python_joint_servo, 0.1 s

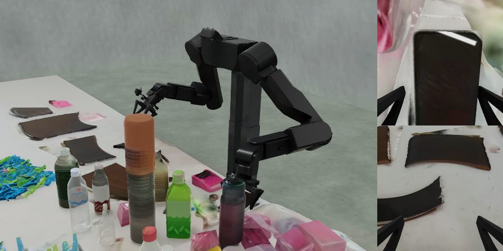R joints 27 20 -24 -127 -30 6 60, 381 -350 139, 71 0 -70, -1 -100 0, 99. L joints -22 -38 3 110 38 32 -69, 358 418 27, 26 11 -96, 37 -93 -1, 99. Torso joints 60. Base. Camera 1203 1429 800, -50 -80 -34, -85 53 0
right.servo_j([0.477, 0.341, -0.418, -2.208, -0.523, 0.103, 1.041])
right.gripper.move(0.099)
left.servo_j([-0.384, -0.665, 0.047, 1.917, 0.668, 0.550, -1.197])
left.gripper.move(0.099)
torso.move(0.060)
base.move(0.000, 0.000, 0.000)

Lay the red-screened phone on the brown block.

left.servo_j([-0.381, -0.665, 0.045, 1.913, 0.672, 0.550, -1.196])
left.gripper.move(0.098)
